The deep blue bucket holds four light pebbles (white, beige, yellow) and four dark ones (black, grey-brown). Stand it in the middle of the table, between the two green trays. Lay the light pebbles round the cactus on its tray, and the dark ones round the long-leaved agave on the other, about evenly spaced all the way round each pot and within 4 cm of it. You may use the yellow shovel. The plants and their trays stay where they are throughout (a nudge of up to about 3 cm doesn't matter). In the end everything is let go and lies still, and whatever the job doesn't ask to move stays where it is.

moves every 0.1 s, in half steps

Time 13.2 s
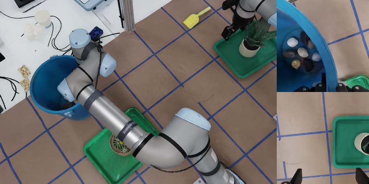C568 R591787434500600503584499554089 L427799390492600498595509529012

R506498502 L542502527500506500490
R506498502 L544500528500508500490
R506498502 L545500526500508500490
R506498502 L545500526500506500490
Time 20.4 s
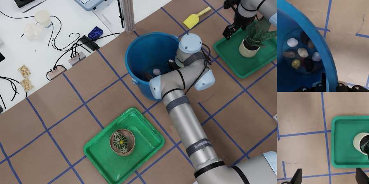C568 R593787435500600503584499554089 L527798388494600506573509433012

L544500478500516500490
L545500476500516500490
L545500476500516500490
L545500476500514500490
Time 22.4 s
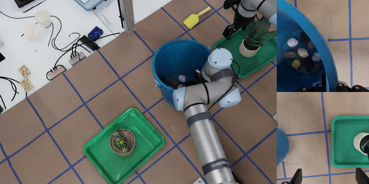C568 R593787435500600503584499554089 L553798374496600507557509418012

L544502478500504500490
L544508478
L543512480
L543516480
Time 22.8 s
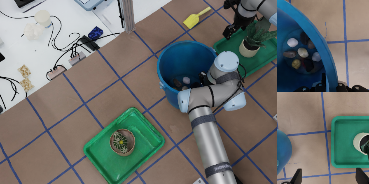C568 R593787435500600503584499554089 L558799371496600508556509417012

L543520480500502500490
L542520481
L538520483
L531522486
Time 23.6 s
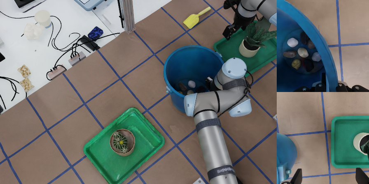C568 R593787435500600503584499554089 L564804368496600508555509417012

L503522500
L503522500
L503520500
L503520500
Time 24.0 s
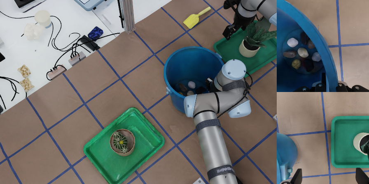C568 R593787435500600503584499554089 L565806368496600508555509417012

L503518500
L502516501
L503516500
L503514500
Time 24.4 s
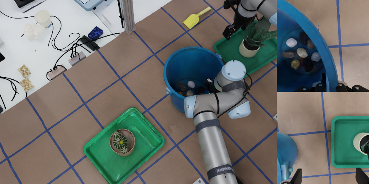C568 R593787435500600503584499554089 L565807368496600508555509417012

L503512500
L503510500
L503508500
L503508500498502499537
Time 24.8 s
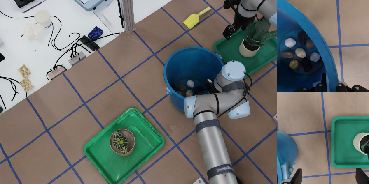C568 R593787435500600503584499554089 L565808368496600508555509417011

L500504500498502499537
L500502500498502499537
L500502500500502500537
L500500500500500500525
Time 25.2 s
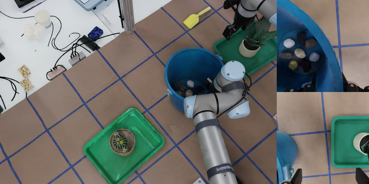C568 R593787435500600503584499554089 L565809368496600508554509416044

L500500500500500500509
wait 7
L498488499
L500476497
L500468497
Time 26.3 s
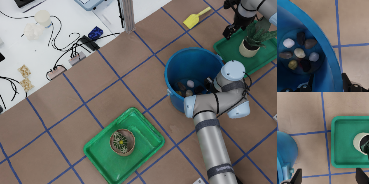C568 R593787435500600503584499554089 L565808368496600507554508416048

L498458499
L497454500
L496452502
L495450504
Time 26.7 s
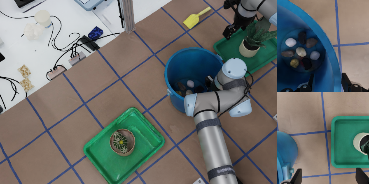C568 R593787435500600503584499554089 L565804367496600507554508417048

L495450504
L495458504
L491460508500498500522
L488462513501496498522
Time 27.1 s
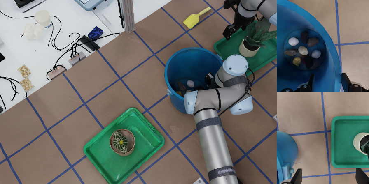C568 R593787435500600503584499554089 L564799368496600507555508417048

L484462518501494498522
L482462521500492497522
L482466521498494499507
L479468522497482498500
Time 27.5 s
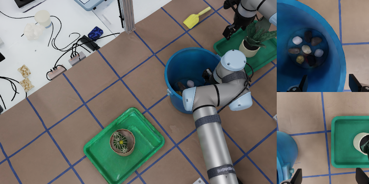C568 R593787435500600503584499554089 L562794370497600507557508418070

L478468523495470496500
L483476520497470498500
L483478520496462495500
L484482518496456495500
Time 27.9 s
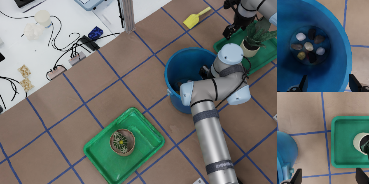C568 R593787435500600503584499554089 L560791373497600505567506426070

L484484518495450494500
L483486520492444494500
L483488520492440494500
L484490521491440496500
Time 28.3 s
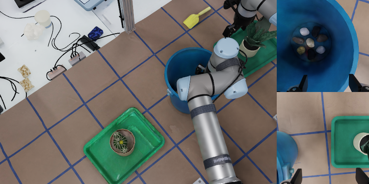C568 R593787435500600503584499554089 L558789375499600502582502443070

L484490521491438496500
L484492521491438496500
L483492520491440496500
L483494520492442497500
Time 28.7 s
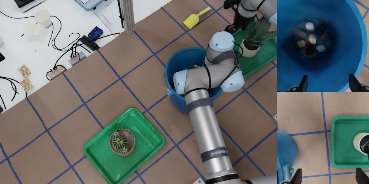C568 R593787435500600503584499554089 L556788377501600498594499466070

L485494516494454498500
L488496516493458500500
L489496514493460500500
L489498514493462500500
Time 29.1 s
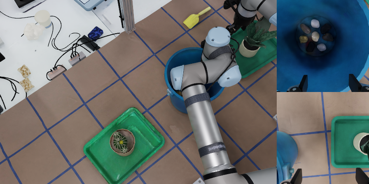C568 R593787435500600503584499554089 L554787379502600495599497484070

L492498511496470499500
L492498511496472499500
L493498510496476499500
L493498510496476499500
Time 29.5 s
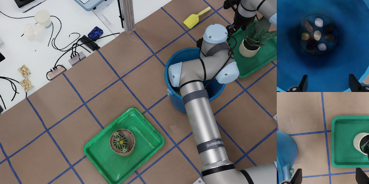C568 R593787435500600503584499554089 L553787380503600493600497497070

L493498510496478499500
L493498510496478499500
L494498508497482500500
L494498508497486500500
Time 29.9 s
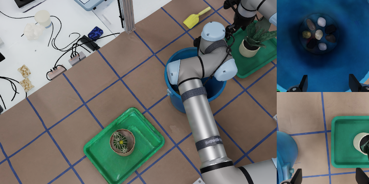C568 R593787435500600503584499554089 L552787381504600492600497506070

L495498506497490500500
L495498506500492500500
L495500506500494500500
L495500506500494500500
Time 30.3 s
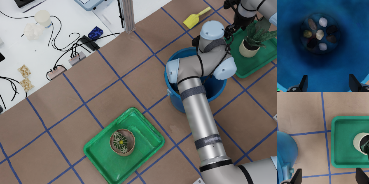C568 R593787435500600503584499554089 L552787382504600491600497509070

L494500508500494500500
L494498508500494500500
L494498508500494500500
L495498506497494500500
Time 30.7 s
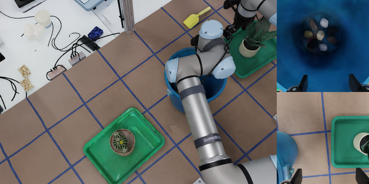C568 R593787435500600503584499554089 L551787383504600491599497512070

L495498506
L496498505
L496500505
L496500502
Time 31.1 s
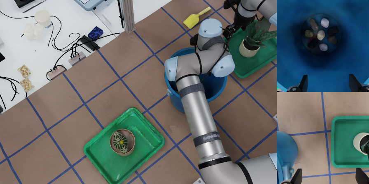C568 R593787435500600503584499554089 L551787383504599491599497514070

hold
hold
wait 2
L500510500500498500482
L501522498500496500482
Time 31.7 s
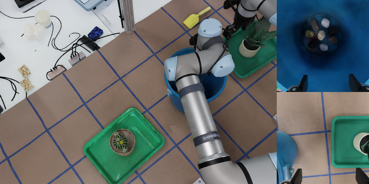C568 R593787435500600503584499554089 L550787384504599490599497514070

L501532498496494499482
L502542497494490498490
L502546497491488498500
L504548495491488498500
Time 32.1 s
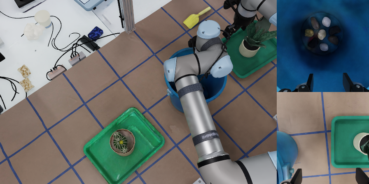C568 R593787435500600503584499554089 L550791383505599488598497518052

L504548495488486499500
L504548495488486499500
L504550495488486499500
L505550494488486499500
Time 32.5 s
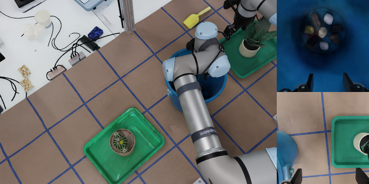C568 R593787435500600503584499554089 L550796383506599485597498523052

L505550494488486499500
L505550494487486500500
L504550495488486499500
L504550495490488500500
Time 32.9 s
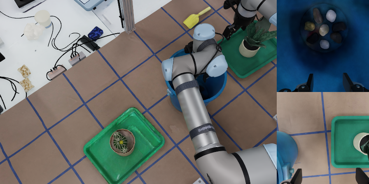C568 R593787435500600503584499554089 L550802383507598480596499528052

L504550495493492500500
L504550495496494499500
L504550495
L504550495
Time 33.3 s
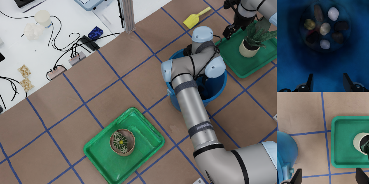C568 R593787435500600503584499554089 L551808382507597478595500532052

L504548495
L504548495
L504548495
L504550495
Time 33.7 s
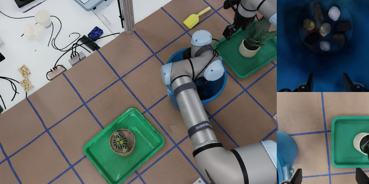C568 R593787435500600503584499554089 L551814382508597478595500532052

L504550495
L504550495
L504550495
L504550495
